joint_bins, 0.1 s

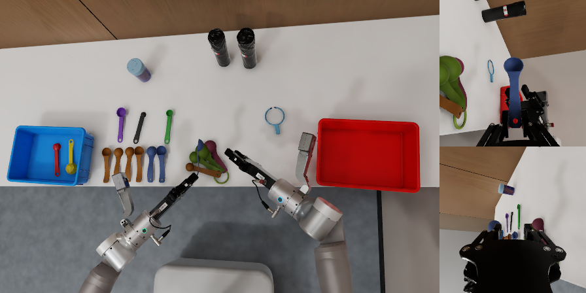R joints 24 28 -24 -69 99 40 8, 563 -124 109, 60 75 -26, 3 -35 -94, 36. L joints -7 12 25 -85 -93 19 -3, 503 -22 120, 71 -69 -13, -1 -20 98, 17. Camera 447 -216 861, 18 17 -97, 1 -99 -17

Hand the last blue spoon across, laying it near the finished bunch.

137 132 121 127 115 129 117 108 127 132 132 119 140 125 148 0
